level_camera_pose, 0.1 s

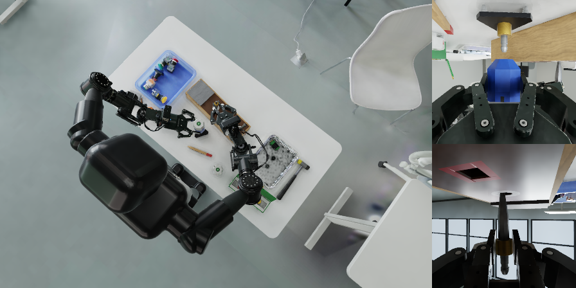R 7 1190 407, -40 32 86, -91 0 -42, 22. L -78 1215 301, 93 34 -13, 13 1 99, 50. Camera 1316, 0 98 18, 100 0 0
R502798352460532586409500458022 L480804325593534487513501599050

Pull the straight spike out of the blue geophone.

R501802352461533586409500458000 L480804325593534487513501599008
